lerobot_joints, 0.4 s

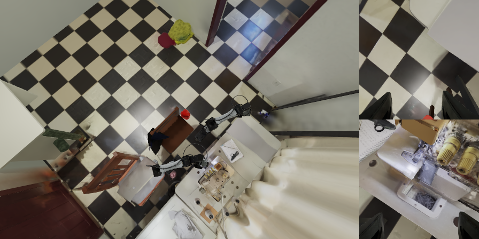R joints 61 56 51 -44 19 20, 183 -19 213, 59 38 -71, 54 -84 1, 71. L joints 71 86 90 -73 0 34, 105 543 245, 11 35 -93, 62 -76 -21, 46. Camera 7 -146 1779, -16 16 -97, 71 70 0
{"right_j1.pos": 60.5, "right_j2.pos": 55.5, "right_j3.pos": 51.1, "right_j4.pos": -44.3, "right_j5.pos": 19.1, "right_j6.pos": 20.2, "right_grip.pos": 72, "left_j1.pos": 71.3, "left_j2.pos": 85.8, "left_j3.pos": 89.9, "left_j4.pos": -72.6, "left_j5.pos": -0.4, "left_j6.pos": 34.2, "left_grip.pos": 47}

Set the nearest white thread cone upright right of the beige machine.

{"right_j1.pos": 50.7, "right_j2.pos": 44.3, "right_j3.pos": 49.9, "right_j4.pos": -51.1, "right_j5.pos": 17.3, "right_j6.pos": 16.4, "right_grip.pos": 81, "left_j1.pos": 71.3, "left_j2.pos": 85.8, "left_j3.pos": 89.9, "left_j4.pos": -72.6, "left_j5.pos": -0.4, "left_j6.pos": 34.2, "left_grip.pos": 48}
